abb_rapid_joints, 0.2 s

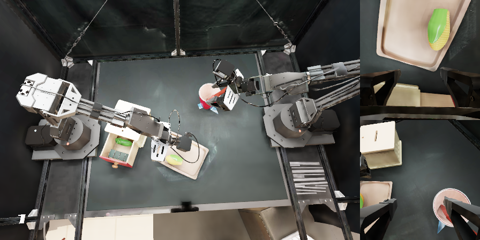R joints 0 -26 40 -29 36 45, 69 -112 222, 26 66 -70, 89 -44 -8, 67. L joints -14 15 14 2 65 -2, -81 96 72, 1 3 -100, -98 20 -1, 66. Camera -305 9 926, 37 0 -93, -5 -100 -2
T_ROB_R: MoveAbsJ [0.0,-26.4,40.1,-28.9,36.3,45.1], vmax, fine, tool0;
T_ROB_R: g_MoveTo 67.2;
T_ROB_L: MoveAbsJ [-13.5,14.7,14.3,2.3,64.8,-1.6], vmax, fine, tool0;
T_ROB_L: g_MoveTo 66.4;

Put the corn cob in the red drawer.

T_ROB_L: MoveAbsJ [-19.2,13.2,14.6,2.1,66.0,-6.9], vmax, fine, tool0;
T_ROB_L: g_MoveTo 67.2;
